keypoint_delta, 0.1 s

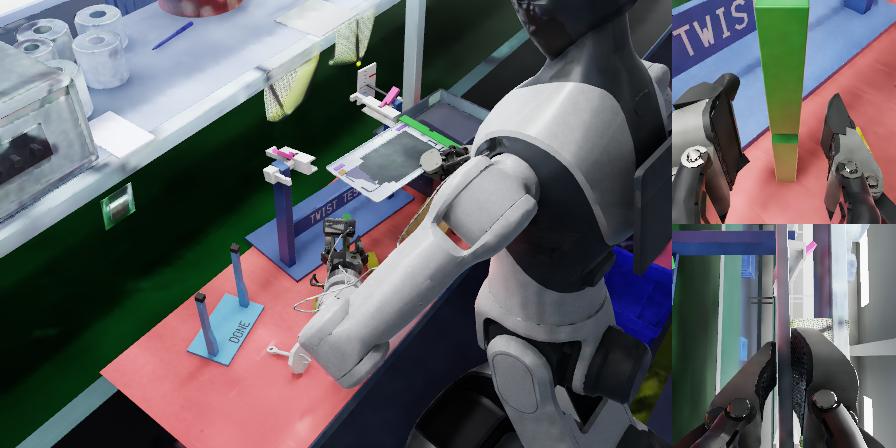R 186 843 1043, -98 0 -17, 0 -100 0, 7. L 24 1041 1023, 2 17 99, 100 1 -2, 45. Camera 1140, 0 69 72, 100 0 0

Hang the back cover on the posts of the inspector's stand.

R500500500500493500500507500 L500498488500501501500498501
